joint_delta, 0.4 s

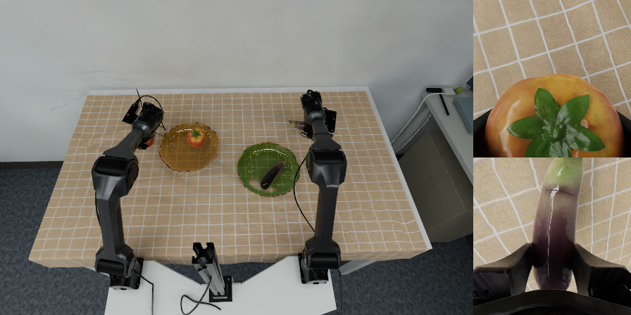R joints -1 134 -118 -18 66 108, 524 -378 82, 23 -29 -93, 93 -20 30, 41. L joints -9 125 -102 27 65 -91, 480 305 85, 20 39 -90, 94 -33 7, 74. Camera -157 -43 954, 53 -2 -85, -3 -100 0

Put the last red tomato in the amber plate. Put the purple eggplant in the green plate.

R503496503492496502459 L500491501500508502459
